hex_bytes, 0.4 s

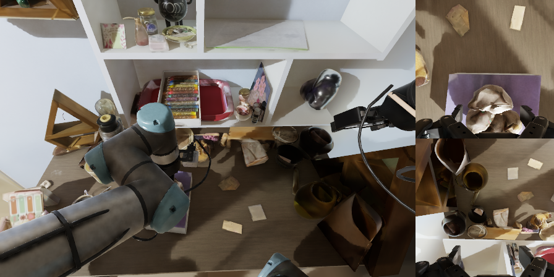R 334 316 312, -3 87 49, -100 1 -7, 88. L -105 600 312, 0 100 0, -4 0 -100, 87. Camera 742, 2 76 65, 100 -2 0

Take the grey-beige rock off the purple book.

800800800800800800000805802892800800800005
